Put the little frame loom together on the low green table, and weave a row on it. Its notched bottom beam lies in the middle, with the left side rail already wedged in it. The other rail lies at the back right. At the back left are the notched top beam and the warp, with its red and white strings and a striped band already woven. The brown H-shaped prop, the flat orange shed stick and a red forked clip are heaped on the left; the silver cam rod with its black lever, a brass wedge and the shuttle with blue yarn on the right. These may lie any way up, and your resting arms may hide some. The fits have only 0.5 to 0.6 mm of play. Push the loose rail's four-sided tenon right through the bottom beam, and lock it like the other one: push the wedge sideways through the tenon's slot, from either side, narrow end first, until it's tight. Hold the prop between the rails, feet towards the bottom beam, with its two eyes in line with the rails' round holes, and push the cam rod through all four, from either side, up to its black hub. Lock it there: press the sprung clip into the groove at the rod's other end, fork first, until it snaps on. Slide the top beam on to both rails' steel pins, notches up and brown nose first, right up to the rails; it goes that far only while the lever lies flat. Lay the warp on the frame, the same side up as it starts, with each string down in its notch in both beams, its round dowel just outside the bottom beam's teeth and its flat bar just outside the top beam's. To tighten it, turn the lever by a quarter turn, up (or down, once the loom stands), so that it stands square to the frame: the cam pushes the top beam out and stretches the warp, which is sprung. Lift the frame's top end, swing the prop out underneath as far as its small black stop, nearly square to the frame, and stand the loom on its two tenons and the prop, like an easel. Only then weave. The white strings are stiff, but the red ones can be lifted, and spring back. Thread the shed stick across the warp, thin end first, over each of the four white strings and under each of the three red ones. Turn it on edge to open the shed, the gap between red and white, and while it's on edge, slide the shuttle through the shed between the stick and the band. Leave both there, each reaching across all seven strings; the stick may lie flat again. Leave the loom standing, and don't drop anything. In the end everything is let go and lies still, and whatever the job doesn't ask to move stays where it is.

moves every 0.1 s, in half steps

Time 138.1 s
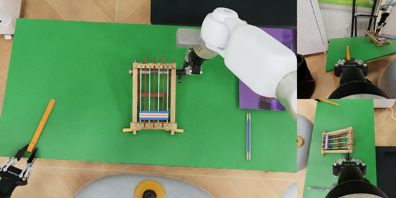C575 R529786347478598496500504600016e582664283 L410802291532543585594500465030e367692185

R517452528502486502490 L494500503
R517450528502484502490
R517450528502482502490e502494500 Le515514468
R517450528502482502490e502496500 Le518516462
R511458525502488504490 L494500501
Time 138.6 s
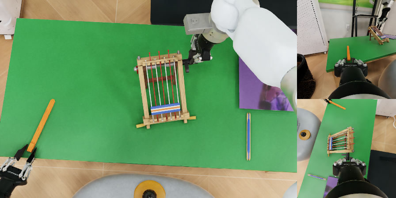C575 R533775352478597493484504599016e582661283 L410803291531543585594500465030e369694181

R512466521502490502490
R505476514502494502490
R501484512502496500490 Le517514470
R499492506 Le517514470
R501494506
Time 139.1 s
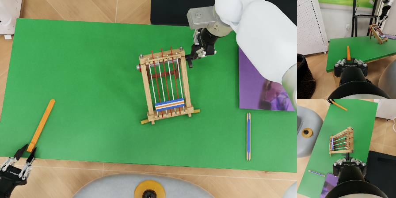C575 R535772354478597492479503598016e581660283 L410803291531543585594500465030e370695179

R500496504
R500496504
R500496504
R500496504
R500498504
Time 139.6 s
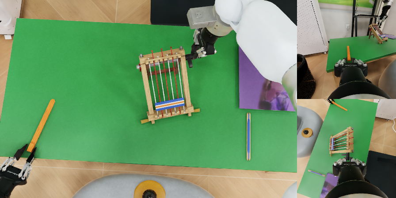C575 R535772354478597492479503598016e581660283 L410803291532543585594500465030e370696178

hold
hold
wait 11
R500510496
R499518492
R502524484
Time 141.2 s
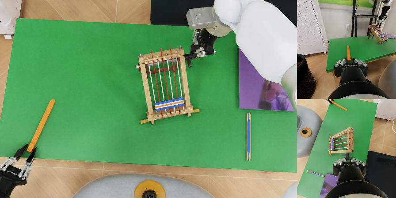C575 R534773354477597493479502598016e582660283 L410803291532543585594500465030e370696178

R506524477
R511516471
R509510469
R509506469e533500485
R509506471e531502485
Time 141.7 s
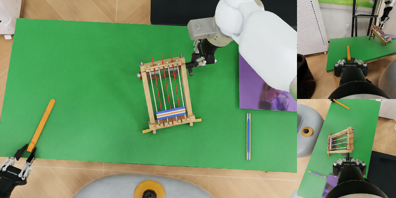C575 R535775348478597493479502598016e586660280 L410803291532543585594500465030e370696178

R507510469
R507510467
R507512467
R507514467
R507512469
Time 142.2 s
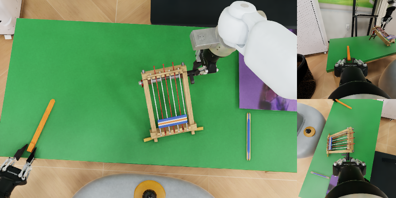C575 R536777343477597493480502598016e591659278 L410803291532543585594500465030e370696178

R507514467
R506510465
R509506467
R507502473
R508502477
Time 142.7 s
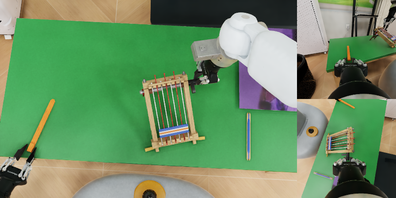C575 R537778336477597493479502598016e596658275 L410803291532543585594500465030e370696178

R506502483
R507502487
R505502493
R506502495
R504502496
R504502496
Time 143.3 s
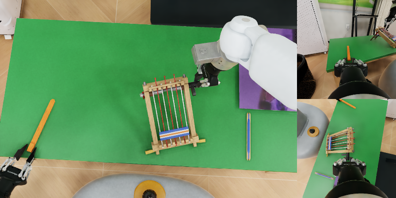C575 R537778334477597493479502598016e597658274 L410803291532543585594500465030e370696178

R504502498
R504502498
R504502498
R504502498
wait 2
R502502500500500500515
R502502500500500500515
R502500500500500500513
hold
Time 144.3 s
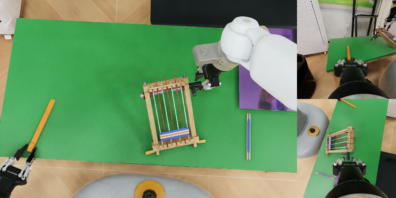C575 R538779334478597493479503598029e598657274 L410803291532543585594500465030e370696178

hold
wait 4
R502484500
R508468499
R512460499508500503500
R514462497515500507500
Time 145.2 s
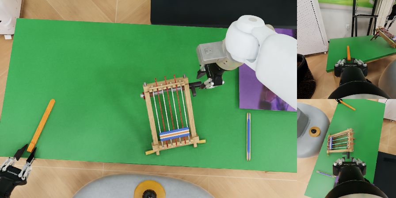C575 R540773333476597496479499598029e602655270 L410803291532543585594500465030e370696178

R515482486530498513500
R510500483542494518500
R507514469553492527500
R503518470560492532500e600558377
R502522466553494531500e579568387
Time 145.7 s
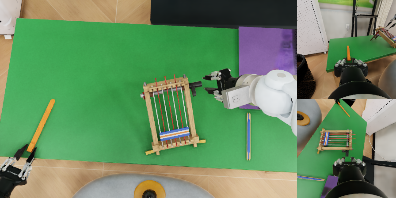C575 R542772333457582538479450584029e623659248 L410803291532543585594500465030e370696178

R497518472549494529500
R494508484537496522500
R499508488522498514500
R496502496511498507500
R502504496
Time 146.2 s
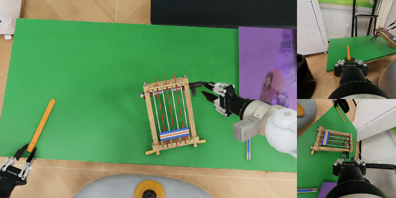C575 R541773331444563554485429568029e629668237 L410803291532543585594500465030e370696178

R504504500
hold
hold
hold
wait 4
R492506505 L500500500500500500470
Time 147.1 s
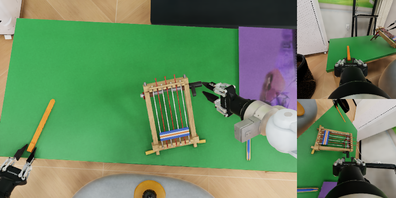C575 R542773331444563554486429568029e629668237 L410803291532543585594500465030e370696178

R485512512 L500500500500500500470
R482516516 L500500500500500500480
R484516518 L500500500500500500485
R487514513 L500500500500500500485e512510479
R491510511 L500500500500500500485e516512476
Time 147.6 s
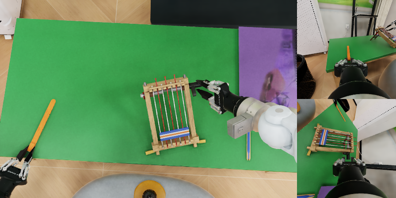C575 R538777334444563554485429568029e626670243 L410803291532543585594500465015e371695177

R495506509 L498480500
R497504506 L498462502
R496502504 L531440507499516508490
L559430510498530518490
R498498502 L594420514503542526490e475436527
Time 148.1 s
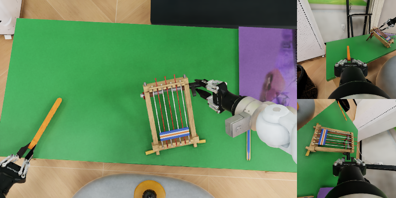C575 R537778335444563554485429568029e625671244 L414794292536547581590506456015e367686180

L612420511503548530490e481446526
L616418512507548531490
L618416516511550531490
L618420510511550531490
L616418510513550531490
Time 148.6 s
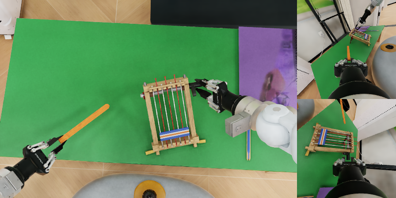C575 R537778335445563554485429568029e625671244 L444775294554557562554534423015e362674191

L616418510517550528490
L613420508519550526490
L594442510518538520490
L576460516516528514490
L550494517507516507490
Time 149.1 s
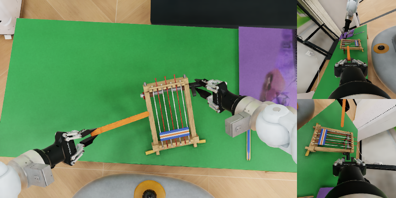C575 R537778335444563554485429568029e625671244 L466762296562560551520550416015e359670209

L532512519502506504490
L507518511
L498510502
L494502503
L494500503
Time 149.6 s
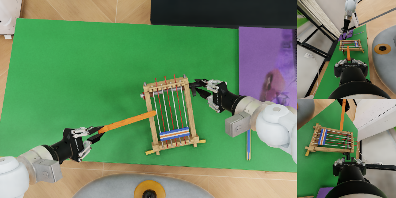C575 R537778335444563554485429568029e625671244 L471764298563561549517551416015e360666222

L494500503
L494500503
L496498504
hold
hold
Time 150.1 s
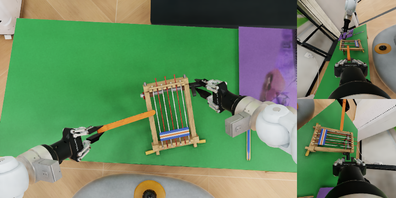C575 R537778335444563554485429568029e625671244 L470764298562561550517551416015e360666222

hold
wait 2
R500500500500500500470
R500500500500500500470
R500500500500500500480
R502500500500500500483
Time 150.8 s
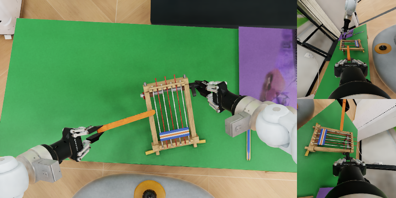C575 R537778335444563554486428568017e625671244 L470764298562561550517551416015e360667222

R502500500500500500483
R502500500500500500483
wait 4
R500498502496500498490
R500496502492500497490
R498496504488500497490
R499496506485500495490
R499494508479500494490
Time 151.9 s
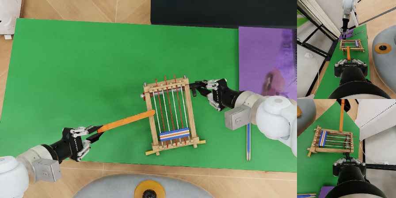C575 R537778334446570547484437576017e624668246 L470764298562561550517551416015e360667222

R499494508475500495490
R499494508475500495490
R499496508475500495490
R499496508475500493490
R499496510475500493490
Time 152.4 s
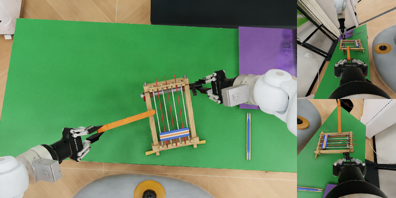C575 R537778334450581530482457588017e620665253 L470764298562561550517551416015e360667222

R499496510475500493490e475498533
R499496510475500495490e473502533
R499498508475500495490
R499498508475500495490
R499498508475500495490
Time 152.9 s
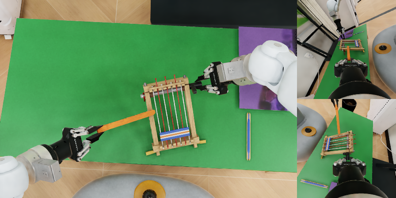C575 R537778334454588508480480596017e613664261 L470764298562561550517551416015e360667222

R499498508475500493490
R499498508475500493490
R499500508475500495490
R501502506473502495490
R501502506473502495490
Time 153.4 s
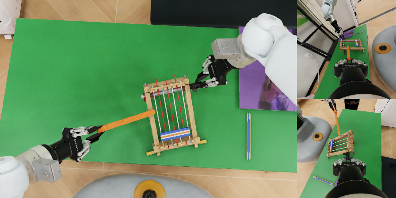C575 R538778333459590484479508597017e601666272 L470764298562561550517551416015e360667222

R498500504479500494490
R498502504483500496490
R500502500485502495490
R500502498490502497490
hold
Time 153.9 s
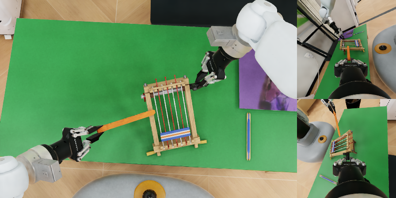C575 R538778333462588473479521596017e593669277 L470764298562561550517551416015e360667222

hold
hold
hold
L508504497502500500490
L516508494504498500490
L516514494
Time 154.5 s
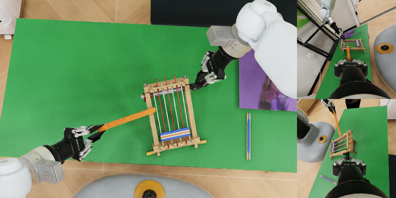C575 R538778333462588472480521596017e592669278 L471764299561560552518554418015e360666225

L514516495
L510514503
L511512505
L513508507
L513506505
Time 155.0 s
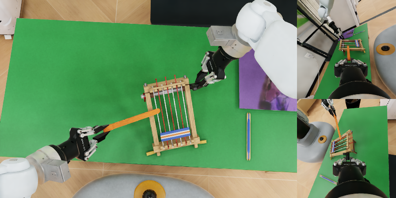C575 R538778333462588472480521596017e592669278 L474767300562560551518553417015e363664234

L513504505
L513504505
L510498501
L506492495
L505490493
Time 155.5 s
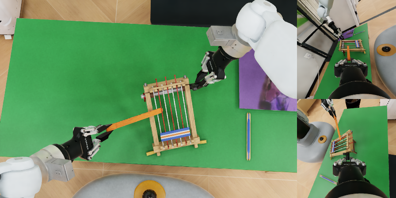C575 R538778333462588472480521596017e592669278 L476767300561560551518553417015e364664238

L508488495
L508492495
L504496498
hold
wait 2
L508496501
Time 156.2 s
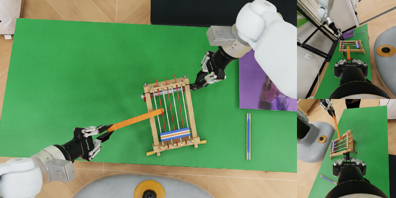C575 R538778333462588472480521596017e592669278 L477766300561560551518553417015e364664238

L512496501
L514498503
L514502501
L513506505
L511510507
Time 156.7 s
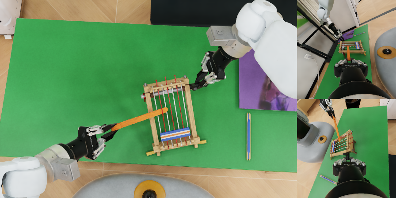C575 R538778333462588472480521596017e592669278 L480765300562560551518553417015e365664242

L511510507
L513506505
L515504505
L513504505
L510498501
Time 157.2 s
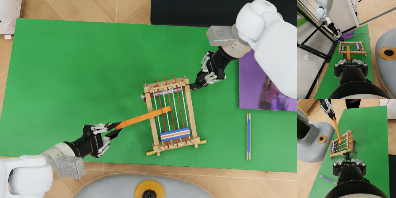C575 R538778333462588472480521596017e592669278 L483767302562560551518553417015e368664248

L506494497
L508490495
L508488495
L506492497
L504496498
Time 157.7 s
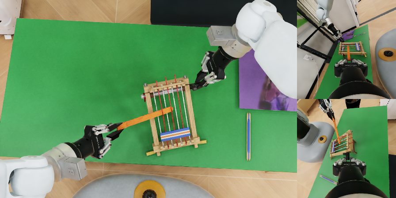C575 R538778333462588472480521596017e592669278 L484765301561560551518553417015e368664248

hold
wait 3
L506498501
L512496503
L514500503
L514502503
